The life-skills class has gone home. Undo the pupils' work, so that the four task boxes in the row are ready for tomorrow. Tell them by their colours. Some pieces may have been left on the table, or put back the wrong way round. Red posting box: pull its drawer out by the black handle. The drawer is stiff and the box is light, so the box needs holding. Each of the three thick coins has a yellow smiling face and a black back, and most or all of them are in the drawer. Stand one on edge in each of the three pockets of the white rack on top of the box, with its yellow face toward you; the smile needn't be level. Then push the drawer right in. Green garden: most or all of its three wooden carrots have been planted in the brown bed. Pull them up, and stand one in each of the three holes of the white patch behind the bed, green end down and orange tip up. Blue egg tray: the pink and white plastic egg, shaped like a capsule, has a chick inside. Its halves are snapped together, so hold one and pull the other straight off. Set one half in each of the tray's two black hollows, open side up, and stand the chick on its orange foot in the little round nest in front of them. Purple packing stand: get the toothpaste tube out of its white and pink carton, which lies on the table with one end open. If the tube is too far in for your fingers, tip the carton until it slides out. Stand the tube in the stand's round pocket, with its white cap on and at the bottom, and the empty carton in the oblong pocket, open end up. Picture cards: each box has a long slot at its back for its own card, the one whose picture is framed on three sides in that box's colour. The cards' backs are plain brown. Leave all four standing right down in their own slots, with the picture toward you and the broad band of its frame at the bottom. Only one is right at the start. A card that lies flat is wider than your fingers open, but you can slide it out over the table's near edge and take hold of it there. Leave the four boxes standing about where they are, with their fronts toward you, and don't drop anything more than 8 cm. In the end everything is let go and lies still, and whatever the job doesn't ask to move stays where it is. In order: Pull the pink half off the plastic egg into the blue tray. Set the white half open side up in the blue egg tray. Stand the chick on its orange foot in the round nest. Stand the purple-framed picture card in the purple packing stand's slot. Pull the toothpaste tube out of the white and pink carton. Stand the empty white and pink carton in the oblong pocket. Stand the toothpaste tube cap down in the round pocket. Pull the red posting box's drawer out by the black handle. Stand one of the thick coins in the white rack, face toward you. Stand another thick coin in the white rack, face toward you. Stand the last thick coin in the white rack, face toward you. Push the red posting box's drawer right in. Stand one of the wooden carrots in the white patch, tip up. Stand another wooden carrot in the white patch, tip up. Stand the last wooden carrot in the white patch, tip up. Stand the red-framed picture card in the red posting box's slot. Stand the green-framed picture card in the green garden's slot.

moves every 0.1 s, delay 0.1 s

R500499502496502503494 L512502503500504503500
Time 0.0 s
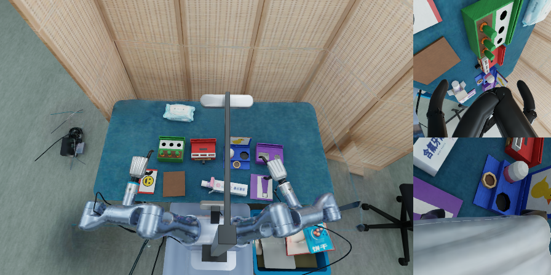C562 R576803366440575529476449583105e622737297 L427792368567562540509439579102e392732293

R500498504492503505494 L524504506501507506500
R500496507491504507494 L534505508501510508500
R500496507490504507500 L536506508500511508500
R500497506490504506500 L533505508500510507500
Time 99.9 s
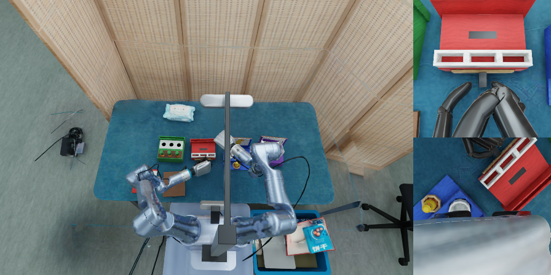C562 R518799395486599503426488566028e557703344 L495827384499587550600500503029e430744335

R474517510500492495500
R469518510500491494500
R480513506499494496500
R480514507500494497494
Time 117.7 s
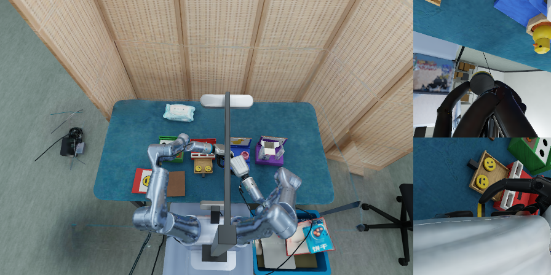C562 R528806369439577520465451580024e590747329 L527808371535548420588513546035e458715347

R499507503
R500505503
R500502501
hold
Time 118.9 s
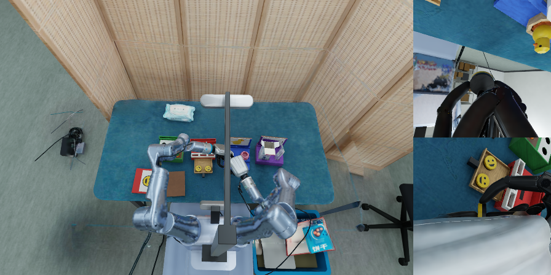C562 R528808370439577520466452580010e589748329 L527808371535548420588513546035e458715347

hold
L500500500500500500524
L500500500500500500524
L500500500500500500511
hold
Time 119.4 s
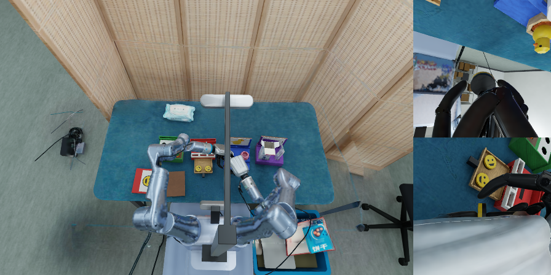C562 R528808370439577520466451580010e590748329 L527808371535548420588513546047e458715347

hold
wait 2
L497489508
L493479517
L483476519504498500500
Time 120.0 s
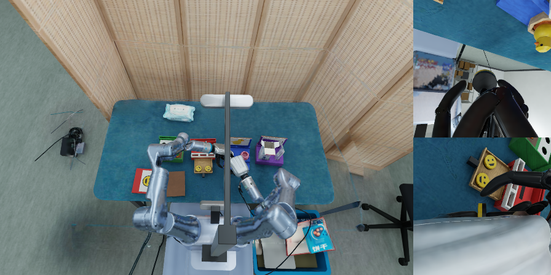C562 R528808370439577520466451580010e590748329 L526805374536547420587514547047e456712347

L474479512506495500500
L478484507503493499500
R496500505497502501494 L476490501505491499500
R492501509494503502494 L470495494508490499500
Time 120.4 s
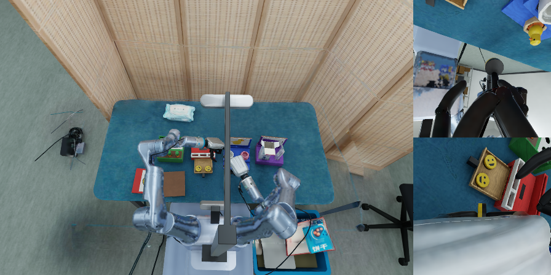C562 R528808370439577520466452581010e589747329 L517799377540554426585510552047e449705347

R491500510494503503494 L468496493505488499500
R489501513492504504494 L469495494505488499500
R486502516490505505494 L468495494507488498500
R485501517490505505494 L469496493506487498500
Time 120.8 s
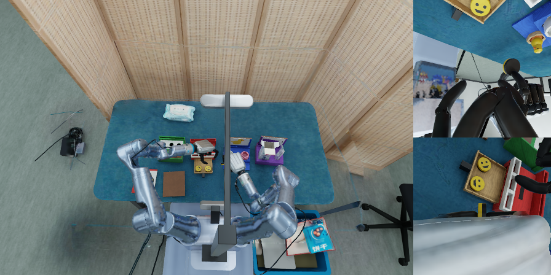C562 R524809375436576515473460587010e588745332 L503798374548563439577503564047e432700343

R485501517489505505494 L469496494506487498500
R485501517489506505494 L469495494507488498500
R486501516490505505494 L468496495507488498500
R485502516489505505494 L467497494507488498500
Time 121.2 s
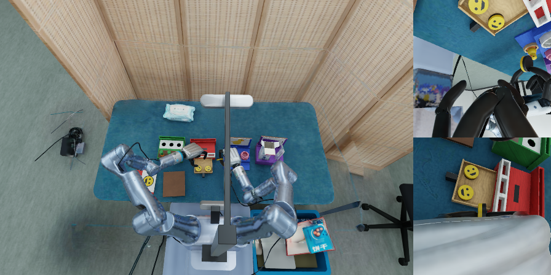C562 R518810381432573508482472594010e585741335 L490797371558568455566494575047e418701336

R485501518489506505494 L466497494508488499500
R485500517489505505494 L467497494507489499500
R485503516489505505494 L467497494507489499500
R486504518490506505494 L465497494509489499500
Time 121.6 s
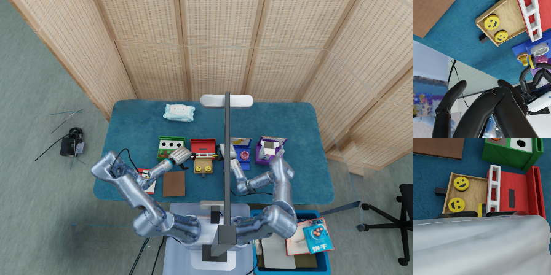C562 R512811388428569502491487599010e581738338 L476797368564571472554485583047e409704330

R486504516490505505494 L467498493508489499500
R489510509493503503494 L467498492508489499500
R493515505496501502494 L466497493509489499500
R495517502497501501494 L466499493508489500500
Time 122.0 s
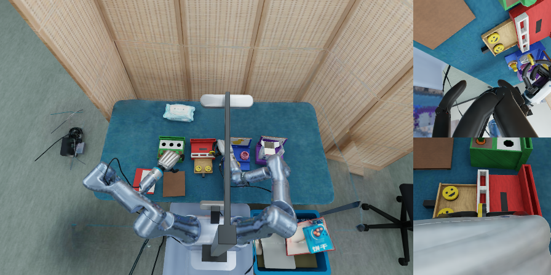C562 R508814394424565499497498600010e578737339 L462796366568573491540474588047e401711322

R498509501 L469499494507490500500
R499503500 L474498495507492500500
L478498496506493500500
L482499496505494500500
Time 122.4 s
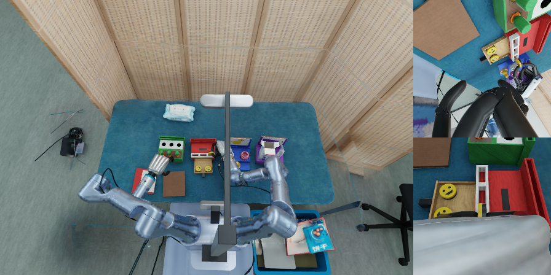C562 R508818394424565499498500600010e576739339 L450795363568573508528464589047e396718313

L486499497504496500500
L489499498503497500500
L490499499502497500500
L491499499502497500500
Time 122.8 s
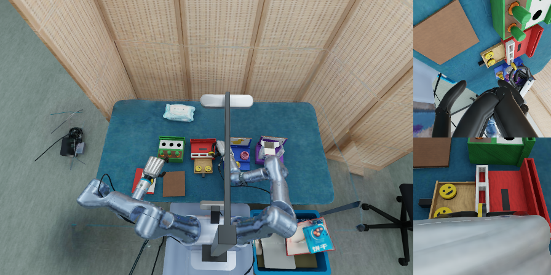C562 R508818394424565498498500600010e576739339 L445795362567573514524461589047e394721309

L492499499502497500500
L493499499502498500500
L493499499502498500500
L494499499
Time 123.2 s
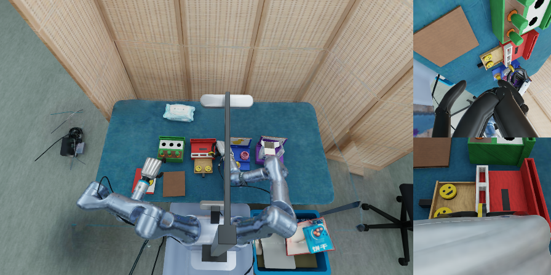C562 R507818394424565498498500600010e576739339 L442795361567572518521459589047e394722307

L497499500
L498499501
hold
hold
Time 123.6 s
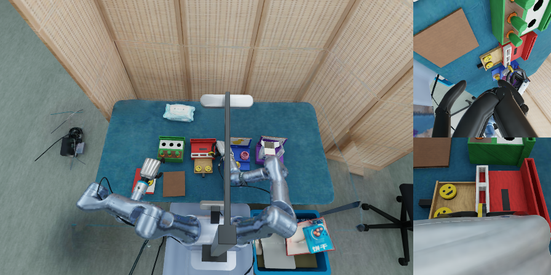C562 R507818394424565498498500600010e576739339 L441795361567572519520458589047e393722307

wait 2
R499502500
R499505500
R499507499
R501507499
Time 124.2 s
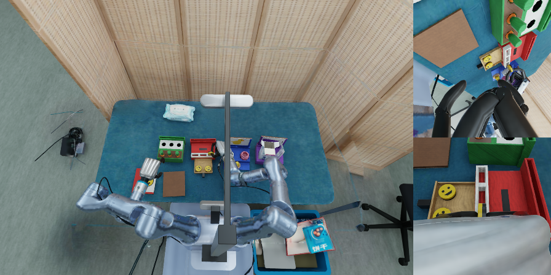C562 R507819394424565499498500600010e575740338 L441795361567572519520458589047e393722307

R502508499
R502509500
R501507499
R501504499
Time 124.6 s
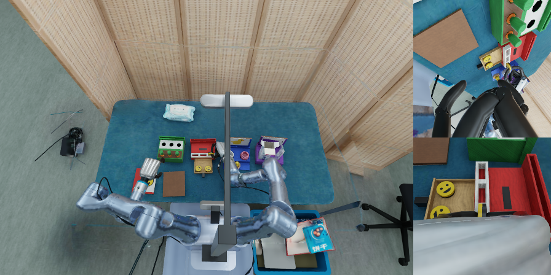C562 R507822394424565498498500600010e575742338 L441795361567572519520458588047e393722307

R501502500
R502501500
hold
hold
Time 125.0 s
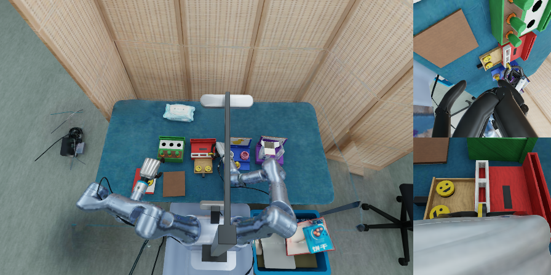C562 R507822394424565498498500600010e574742337 L441795361567572519520458588047e393722307

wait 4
R500500500500500501522
R500500500500500501522
R500501500500500500513
R500500500500500500505
hold
